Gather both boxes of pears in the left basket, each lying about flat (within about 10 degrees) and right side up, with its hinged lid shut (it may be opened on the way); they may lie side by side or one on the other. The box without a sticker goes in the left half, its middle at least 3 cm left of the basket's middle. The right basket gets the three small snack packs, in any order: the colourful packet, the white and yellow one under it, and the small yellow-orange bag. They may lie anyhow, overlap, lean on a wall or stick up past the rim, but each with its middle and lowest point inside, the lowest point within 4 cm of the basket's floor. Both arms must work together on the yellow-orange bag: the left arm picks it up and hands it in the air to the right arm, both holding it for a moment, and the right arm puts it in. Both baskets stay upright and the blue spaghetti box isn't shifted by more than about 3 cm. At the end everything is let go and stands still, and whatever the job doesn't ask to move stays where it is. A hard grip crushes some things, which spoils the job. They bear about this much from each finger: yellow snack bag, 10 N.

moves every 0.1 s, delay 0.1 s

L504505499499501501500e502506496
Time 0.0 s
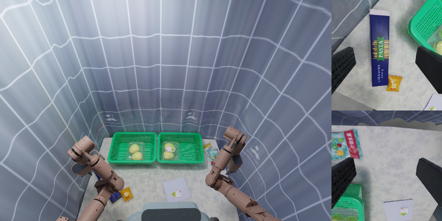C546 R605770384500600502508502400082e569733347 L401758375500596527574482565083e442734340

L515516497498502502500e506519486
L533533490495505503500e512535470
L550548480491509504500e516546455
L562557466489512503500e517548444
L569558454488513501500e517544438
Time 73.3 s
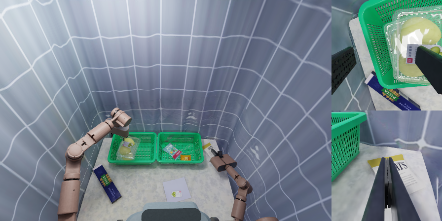C546 R596790429471537588596507529000e601779292 L424757432486597519595519477082e403674355

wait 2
R499502506
R499504511
R499505513
R499505513
R499505513
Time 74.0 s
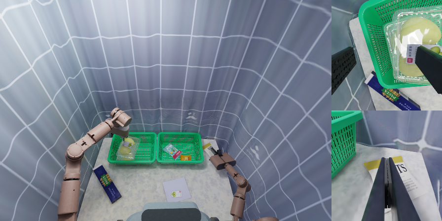C546 R596792433471537588596507528000e600779295 L424757432486597519595519477082e403674355

R499507512
R500509510500499500500
R499510509
R499511505
R500513502
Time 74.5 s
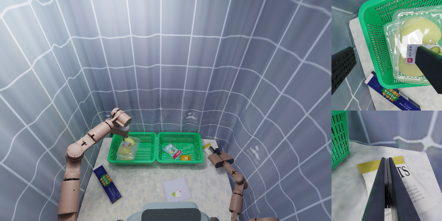C546 R595797438471537588595507529000e601778299 L424757432486597519595519477082e403674355

R500511500
R500510500
R500510500
R502506494500501501500
R505503489500502501500
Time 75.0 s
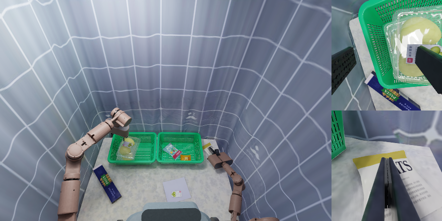C546 R595801439471536588596507529000e601778298 L424757432486597519595519477082e403674355

R507503487
R504502491500501500500
R504502491500502500500
R506502488499503500500
R506502486
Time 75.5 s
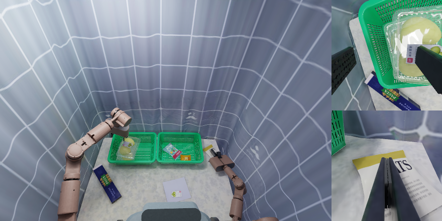C546 R598801434474536590596507526000e601779293 L424757432486597519595519477082e403674355

R504502491
R504503491500501500500
R506502488500502500500
R506502486
R504502491
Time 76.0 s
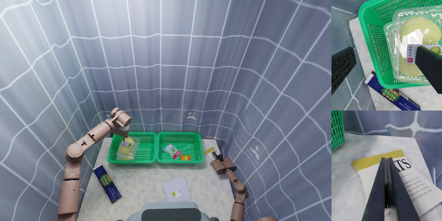C546 R601801428476536590597507523000e600780287 L424757432486597519595519477082e403674355

R504502491499502502500
R506501489500503504500
R507502487500503505500
R505502491500502503500
R505502491500502505500
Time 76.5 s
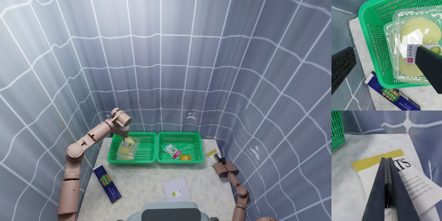C546 R604801423477535591597513519000e600781282 L424757432486597519595519477082e403674355

R507501489500503509500
R508501487500503509500
R505502491499502506500
R505502491499502507500
R507501489500502509500
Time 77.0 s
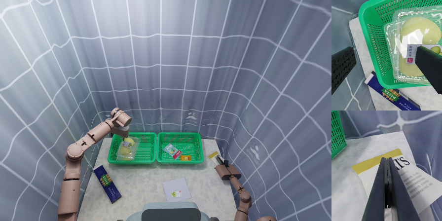C546 R607801419477532592596525515000e599781278 L424757432486597519595519477082e403674355

R508501487500502509500
R506502491500502506500
R505502491500502507500
R507501489500503509500
R508502487499503509500
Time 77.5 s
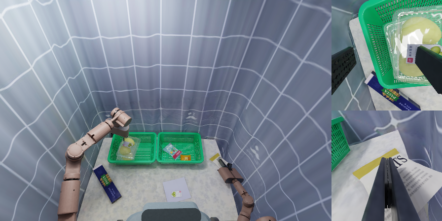C546 R611801413476528593591540512000e599781274 L424757432486597519595519477082e403674355

R505502491499502507500
R506501491500503504500
R507501489501503504500
R506502488500503504500
R505502491500503503500e491499495
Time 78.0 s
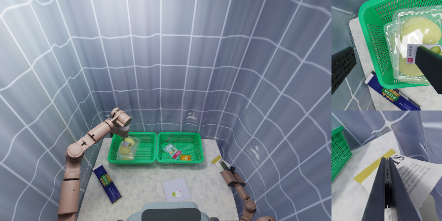C546 R614801408477525594587549508000e598781269 L424757432486597519595519477082e403674355

R502496495
R501489498501500501500
R500488499
R500487500503500500540
R500486500505500500540
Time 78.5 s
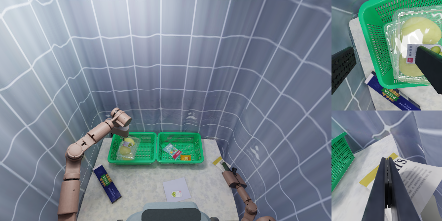C546 R615797406479523595586551507011e596781268 L424757432486597519595519477082e403674355

R500486499505500502528
R500486499505500502510
R501490499504500501500
R500496499
hold
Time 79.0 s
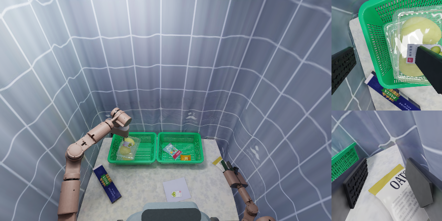C546 R615790406478515596585552511050e595781267 L424757432486597519595519477082e403674355

hold
hold
R502500499500501503500e498500500
R505501495499503510500e493499500
R509502490497506519500e487499500
R513503485497507526500e482498499
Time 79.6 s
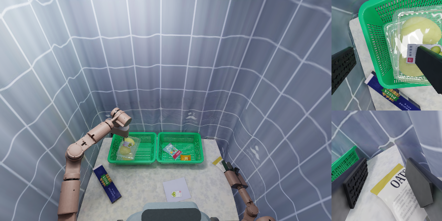C546 R617791404480514597579561507050e593780267 L424757432486597519595519477082e403674355

R515504482498508530500e480497500
R515504480498509530500e479497499
R512504481498508527500e480496499
R510503484499506522500e485497500
R506502490500504513500e491498500
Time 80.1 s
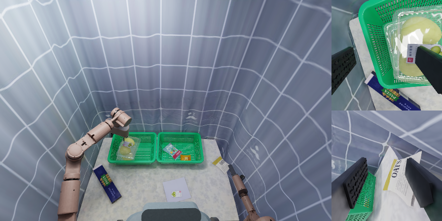C546 R624792395487510599537593495050e584779266 L424757432486597519595519477082e403674355

R502501496500501504500e496499500
hold
hold
hold
hold
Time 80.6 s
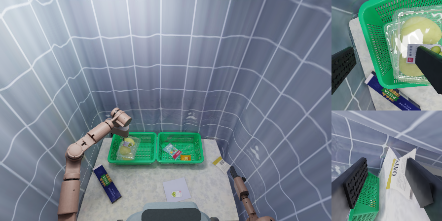C546 R625793393488510599530595494050e582779266 L424757432486597519595519477082e403674355

R500507500497500502500
R500513500495501503500
R500514500495500503500
R499514500495500504500e510501491
R500514500495500503500e511501490
R499513500495500502500
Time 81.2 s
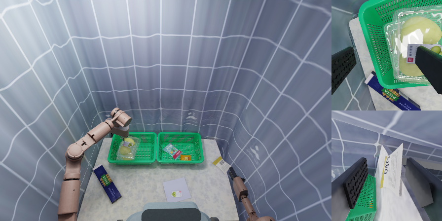C546 R625799394488517598523596486050e584779265 L424757432486597519595519477082e403674355

R499509505497500502500
R499507510
R499507512500500502500
R499505509e509502501
R499502511e510502500
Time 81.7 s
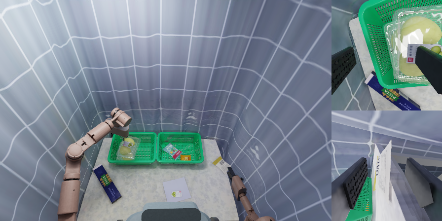C546 R624804397487520597519597482050e586779267 L424757432486597519595519477082e403674355

R498502513
R498501514
R499500514
R499500510
R499500510
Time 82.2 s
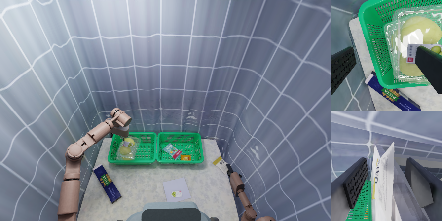C546 R623805403487521597519597482050e588780270 L424757432486597519595519477082e403674355

R499501512e508501506
R498501514500499500500e509502507
R498501515
R499499510
R501496505501500500492
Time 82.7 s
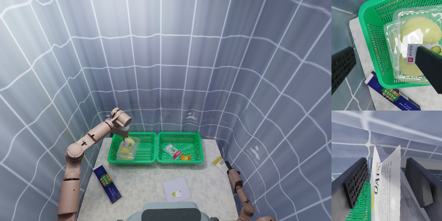C546 R622805410486521597519597482050e591780274 L424757432486597519595519477082e403674355

R504494502500500500492
R503496500500500500484
R501498500500500500484
R500500500500500500484
R500500500500500499484
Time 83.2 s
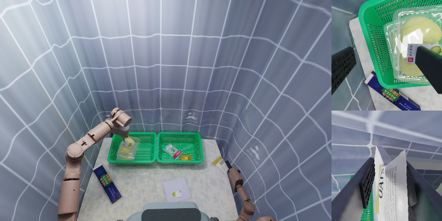C546 R623804410486521597518597482027e592781275 L424757432486597519595519477082e403674355

R500500500500500500485
R500500500500500500488
R500500500500500500491
R500500500500500500494
hold
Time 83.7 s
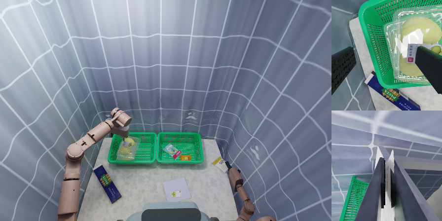C546 R623803411486520597518597483003e592781275 L424757432486597519595519477082e403674355

hold
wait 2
R499495501
R499488502
R500490502
R500489502
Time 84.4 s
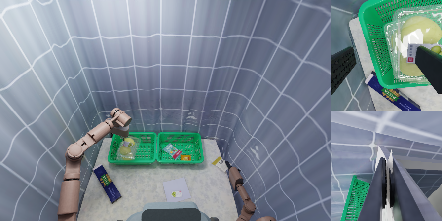C546 R622801411486521597519597482002e592781275 L424757432486597519595519477082e403674355

R499486502
R498485502
R498485502
R498485502
R498485503
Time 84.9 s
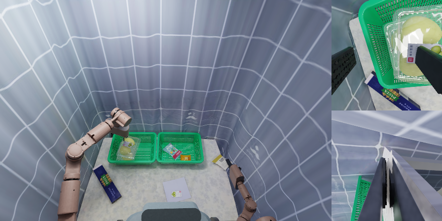C546 R622795412486521597519597482002e592781275 L424757432486597519595519477082e403674355

R499491502
R500496501
hold
hold
R497489507503500499500e495499506
R491463523510501494500e479496522
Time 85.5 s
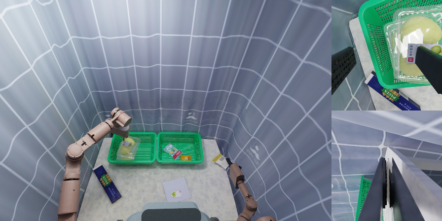C546 R621792413487520597520596483002e590780277 L424757432486597519595519477082e403674355

R485434537516504490500e462490538
R482417542519506490500e454484546
R484421535517506491500e458481543
R489445522512504495500e471485529
R495476509505502499500e488493513
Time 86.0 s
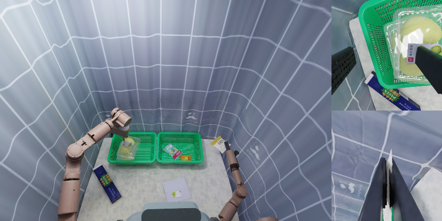C546 R614759429495495600538592506002e574775292 L424757432486597519595519477082e403674355

R499495502
hold
hold
hold
R494499503500498501500e501500503
R474498512499493501500e499497509
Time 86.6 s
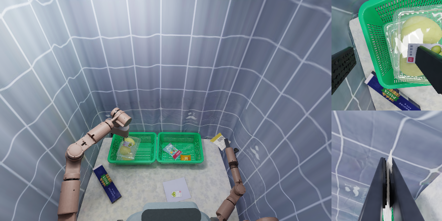C546 R613756430496493600538592508002e571773296 L424757432486597519595519477082e403674355

R449497523497487501500e496494517
R427496529495482500500e494490523
R410496529493479499500e492487528
R401496525491477498500e491484531
R399497518489476496500e492481532
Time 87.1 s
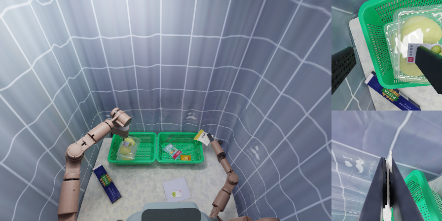C546 R578756442467503595535593509001e568768306 L424757432486597519595519477082e403674355

R404497510489477494500e492479532
R415499502489479493500e492479530
R430501496488483492500e493479526
R446502494490487492500e494482521
R462501494493490493500e495485516
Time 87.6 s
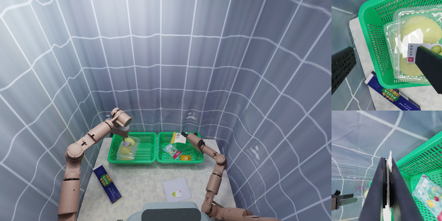C546 R534757443438528573543590502002e564759320 L424757432486597519595519477082e403674355

R479501495495494496500e497491510
R493499498498498498500e499496504
hold
hold
hold
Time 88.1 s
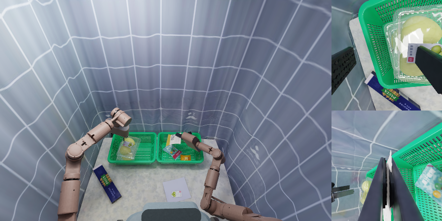C546 R526758441434536566548588500002e563755324 L424757432486597519595519477082e403674355

hold
R498521503498500498500e502502499
R497569507493500494500e507507497
R497604504489500490500e510509495
R498588497491500491500e509508496
R499539497496500496500e504504498
R501508499
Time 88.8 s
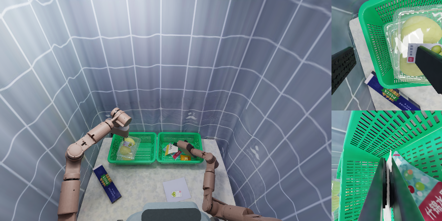C546 R524792442439551561558581491002e566758322 L424757432486597519595519477082e403674355

hold
hold
hold
R500501501500500500520
R500500500500500500520
R500500500500500500507
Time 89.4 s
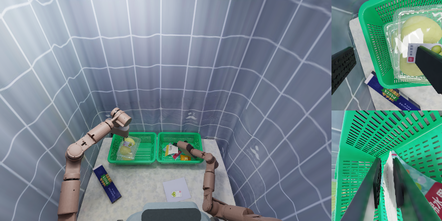C546 R524793442439551561558581490017e566758322 L424757432486597519595519477082e403674355

hold
hold
hold
R505496500500500500510
R509492500500500500510
R511491501e520508502
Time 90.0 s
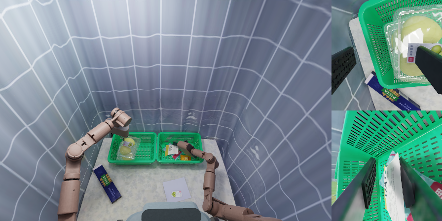C546 R525792442439551561559580491029e567758322 L424757432486597519595519477082e403674355

R511491501e525510502
R513492501
R513491501
R511491501e518505503
R509492497e520507500
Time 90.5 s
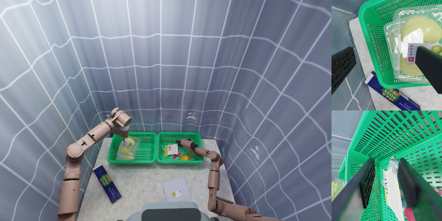C546 R531787442439551561558581490030e574761324 L424757432486597519595519477082e403674355

R510493493
R509491492
R508492492
R508492492e515506496
R506494494e516506497
